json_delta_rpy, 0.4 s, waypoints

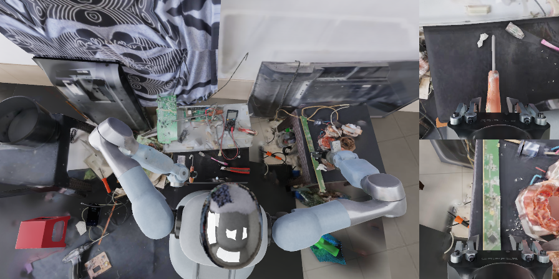R 431 -574 27, 36 7 -93, 22 -98 2, 54. L 235 164 36, 14 -14 -98, 0 -99 14, 46. Camera 43 49 1340, 31 2 -95, 7 -100 0

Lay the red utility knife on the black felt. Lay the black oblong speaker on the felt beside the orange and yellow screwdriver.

{"right": {"position": {"x": -3.8, "y": 11.2, "z": 47.8}, "rotation": {"roll": 0.1, "pitch": -0.5, "yaw": 1.6}, "grip": 0.53}, "left": {"position": {"x": -3.9, "y": 3.7, "z": 27.7}, "rotation": {"roll": 0.1, "pitch": 0.0, "yaw": -0.1}}}
